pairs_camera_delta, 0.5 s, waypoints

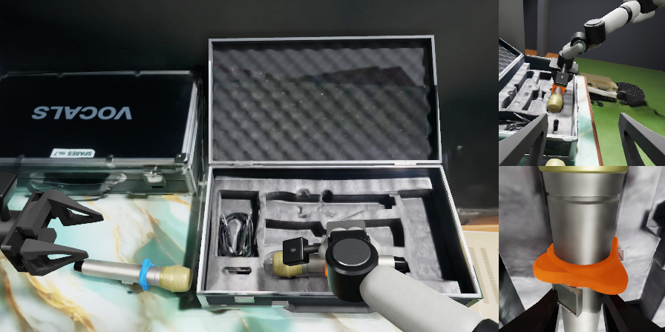R 184 181 739, 22 46 86, 2 -89 47, 34. L -233 99 573, 100 6 -4, -7 71 -70, 61. Camera 785, -4 -56 -83

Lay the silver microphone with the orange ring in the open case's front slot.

R: position x=-4 y=+4 z=+11 rotation rx=-6.4 ry=-0.3 rz=+0.4 grip=-34 | L: position x=+0 y=+0 z=+0 grip=+1
